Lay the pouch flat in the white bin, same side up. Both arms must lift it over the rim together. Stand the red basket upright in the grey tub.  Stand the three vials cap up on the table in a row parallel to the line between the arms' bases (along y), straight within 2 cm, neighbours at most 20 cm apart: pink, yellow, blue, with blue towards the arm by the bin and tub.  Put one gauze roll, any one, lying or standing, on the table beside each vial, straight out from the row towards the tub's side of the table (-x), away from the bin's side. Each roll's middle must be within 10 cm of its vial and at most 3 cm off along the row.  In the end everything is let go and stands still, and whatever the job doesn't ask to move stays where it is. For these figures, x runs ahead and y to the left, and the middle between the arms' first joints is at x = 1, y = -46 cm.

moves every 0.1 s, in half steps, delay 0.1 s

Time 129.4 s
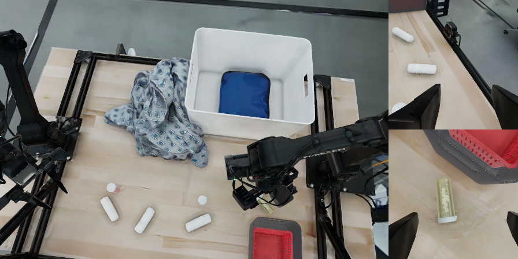C569 R555695272519590460414495449077 L419663267566549443442486420044

R514534510470486469500
R512528507470490477500
R508522504473494482500
R505514504481498486500
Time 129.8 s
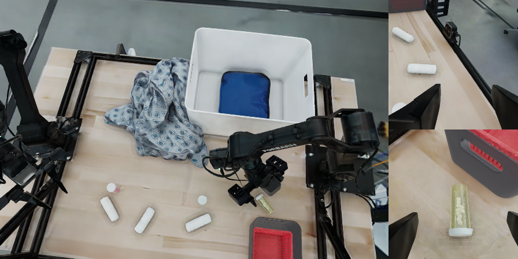C569 R557702274540574445419501442077 L419663267566549443442486420044

R499508503487500492500
R501504502495500496500
hold
hold
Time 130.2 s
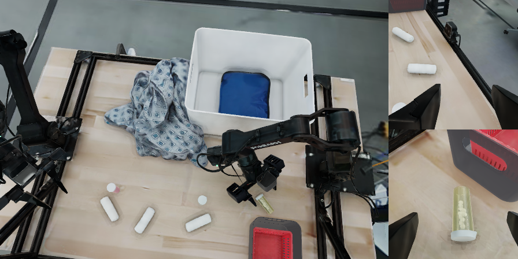C569 R558704274544567440419501441077 L419663267566549443442486420044

hold
hold
R504508495500500500488
R503518491500500500488
R504522488500500500478
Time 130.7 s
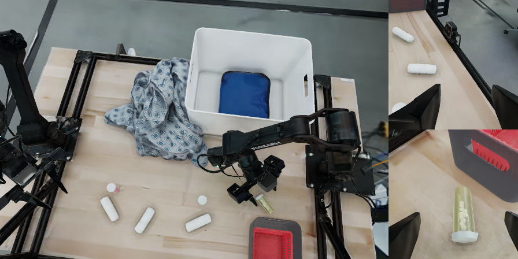C569 R558705274544567440419501441069 L419663267566549443442486420044

R504522488500500500485
R504522488500500500486
R505522489500500500494
R504514492
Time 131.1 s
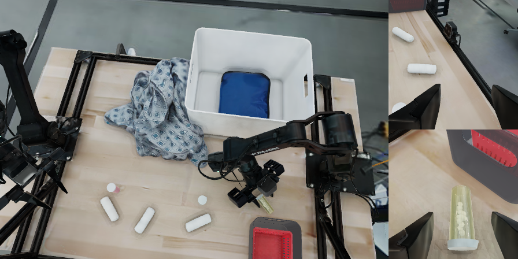C569 R559709271544567441419500441048 L419663267566549443442486420044

R504514495
R504516492
R504516492
R504514495
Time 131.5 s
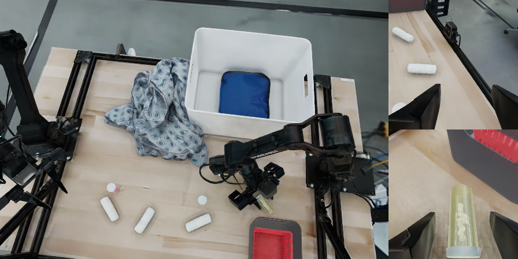C569 R560712270544568441419500441047 L419663267566549443442486420044

R504512495
R502508496
R502504499499502498495
R500500500499502498495
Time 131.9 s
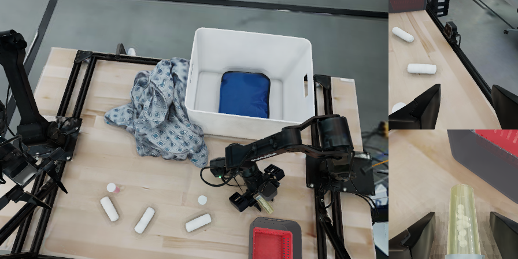C569 R561714269544567441419500441046 L419663267566549443442486420044

hold
hold
hold
hold
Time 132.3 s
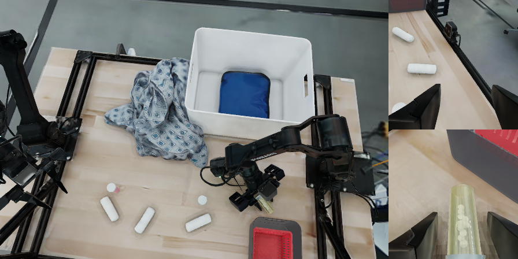C569 R561714269544567440419501441042 L419663267566549443442486420044

R500498500500500500469
R500498500500500500469
R500486500500500500481
R500476500500500500488
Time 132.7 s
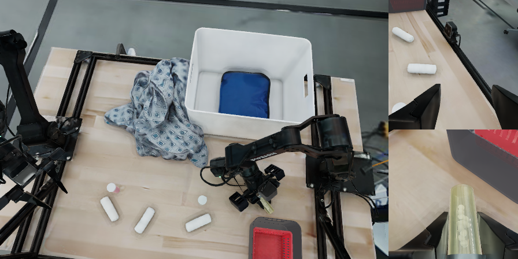C569 R561714269544567440419501441024 L419663267566549443442486420044

R500470500500500500488
R500470500500500500488
R500482500
R498494501
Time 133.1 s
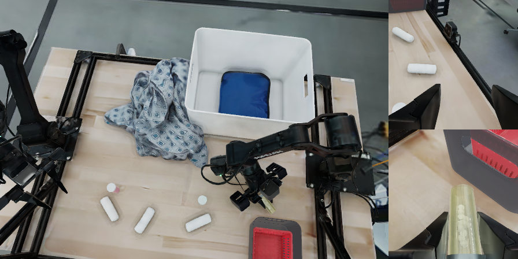C569 R560709269544567440419501441024 L419663267566549443442486420044

hold
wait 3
R482500505504498509490
R432500521512496533490
R362488542524496565490
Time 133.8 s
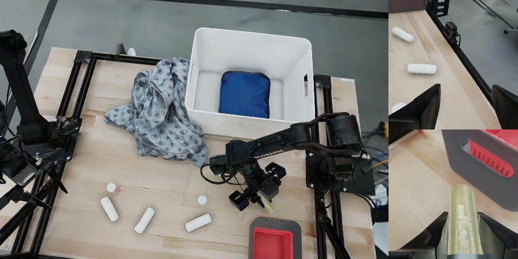C569 R557708270541570442420498441024 L419663267566549443442486420044

R294454563535500592490
R253400581544508610490
R247334592549516616490
R273280596545524614490
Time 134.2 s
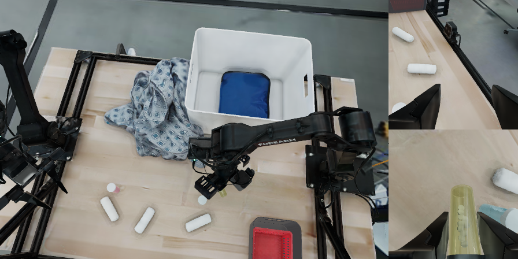C569 R516696283486592463431464437023 L419663267566549443442486420044

R325258590537530603490
R387282573526528582490
R442352546514518550490
R481438518506506520490
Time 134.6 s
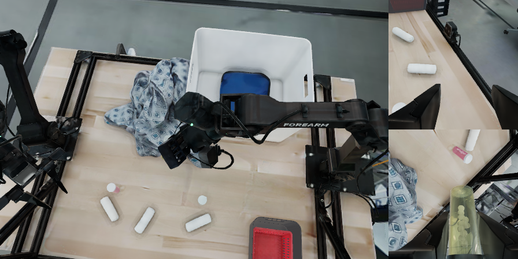C569 R484654298428568491452440436023 L419663267566549443442486420044

R498488504
hold
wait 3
R487524492508498497490
R455584468528488491490
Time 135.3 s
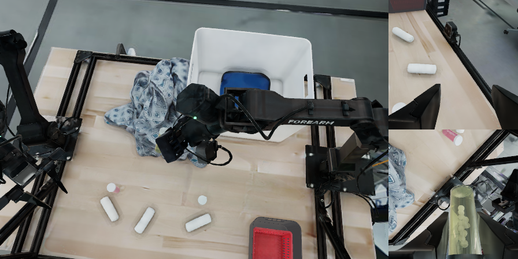C569 R483650299424565493454439435023 L419663267566549443442486420044

R426654436552476487490
R423708410570466482490
R444722398574464482490
R472694408567466484490
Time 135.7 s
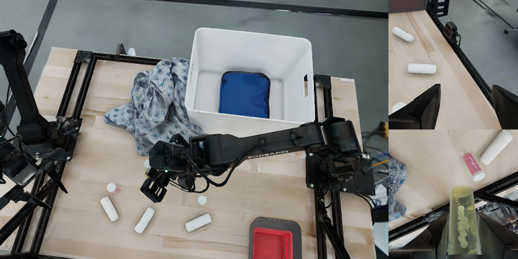C569 R471682285431573505465473411023 L419663267566549443442486420044

R492628441544478490490
R497552478518490495490
R498508497
R498494501
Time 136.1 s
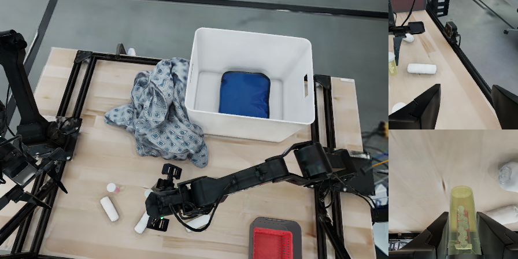C569 R469704275435575515477499403023 L419663267566549443442486420044

hold
hold
hold
hold
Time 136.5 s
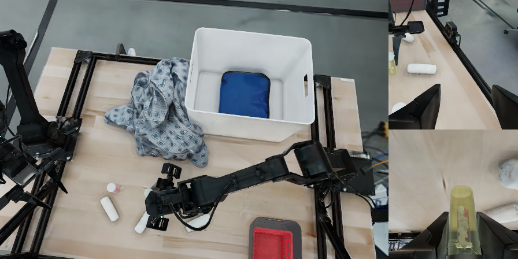C569 R469704275435575514477499403023 L419663267566549443442486420044

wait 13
R498512501
R499524498
R500526500
R501522502
R500514500
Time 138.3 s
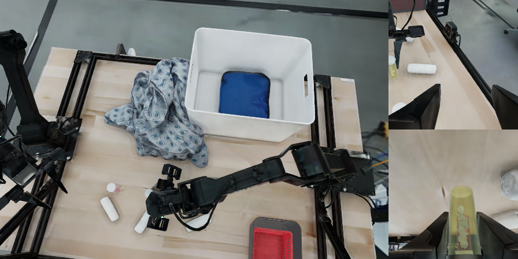C569 R469707275435574514477499403023 L419663267566549443442486420044

R500514500
R500508500500500500509
hold
hold
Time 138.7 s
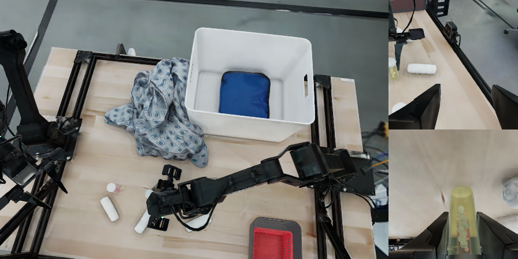C569 R469709275435574514477498403023 L419663267566549443442486420044

hold
hold
R502498499500500500522
R504496499500500500523
R509488496500500500515
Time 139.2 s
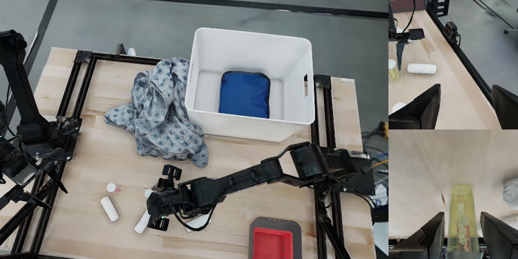C569 R469709275435574514477498403037 L419663267566549443442486420044

R512480497
R514474496
R515474497
R515474497
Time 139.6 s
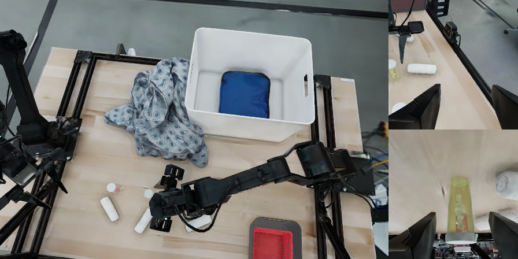C569 R471705275435574514478499403045 L419663267566549443442486420044

R516476499
R515476497
R515474497
R509486499
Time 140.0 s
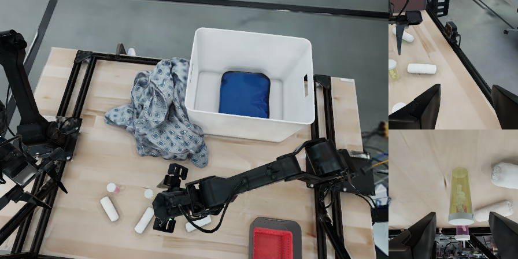C569 R474700274434574514477499403045 L419663267566549443442486420044

R503496498
R500500500
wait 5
R502494503498502501500
R509472513492508506500
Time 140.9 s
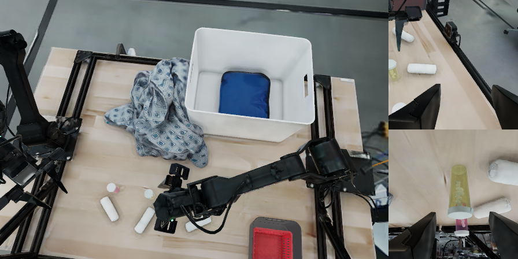C569 R475698274434574514477498403045 L419663267566549443442486420044

R521448524485516510500
R532424537478522517500
R544408548471528522500
R558400555466532525500
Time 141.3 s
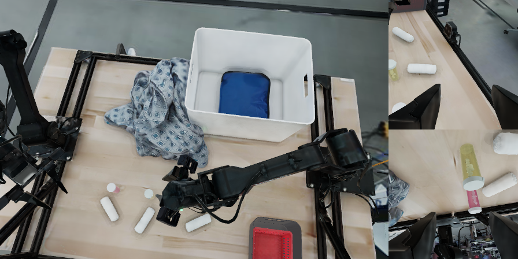C569 R480687280430570515466485407045 L419663267566549443442486420044

R572398558463534527500
R583402560460534529500
R589410558458532531500
R593424553458532531500
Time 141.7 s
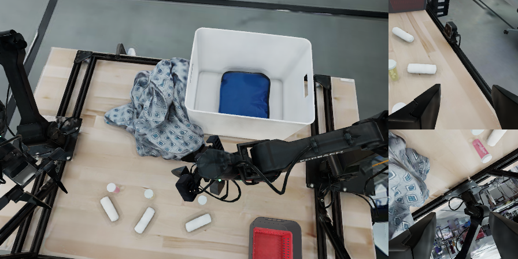C569 R494666291421559516451455425045 L419663267566549443442486420044

R594438548460530529500
R587452540463526527500
R577464533468520524500
R565474526473516521500
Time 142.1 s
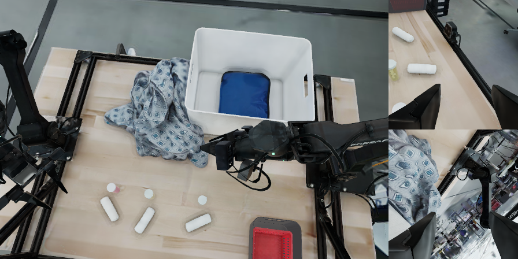C569 R512654300413546519451428452045 L419663267566549443442486420044

R550484517479512516500
R529494512488508511500
R512498504495504503500
hold
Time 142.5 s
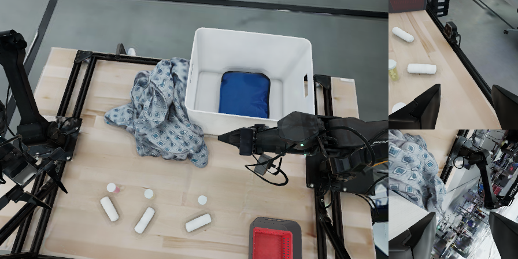C569 R520651303411540520455418465045 L419663267566549443442486420044

hold
hold
hold
hold
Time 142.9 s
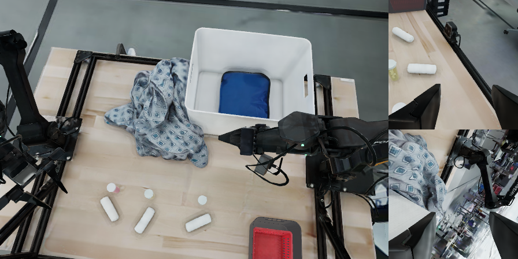C569 R520651303411540520455418465045 L419663267566549443442486420044

hold
hold
hold
hold
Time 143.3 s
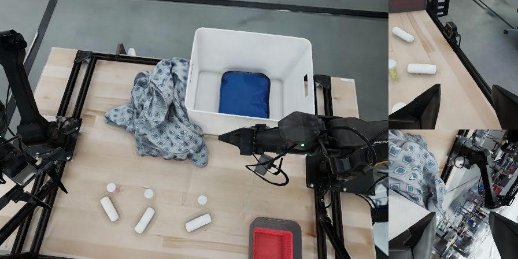C569 R520651303411540520455418465045 L419663267566549443442486420044

hold
hold
hold
hold
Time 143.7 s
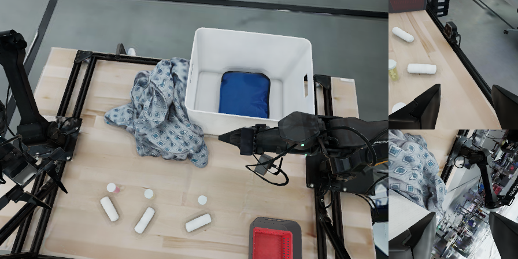C569 R520651303411540520455418465045 L419663267566549443442486420044

hold
hold
hold
hold
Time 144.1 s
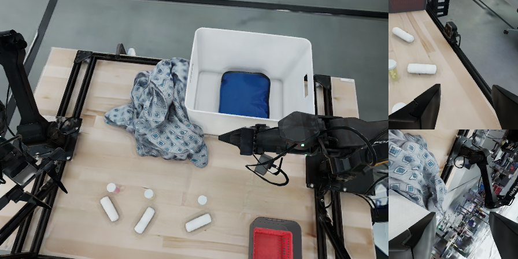C569 R520651303411540520455418465045 L419663267566549443442486420044

done
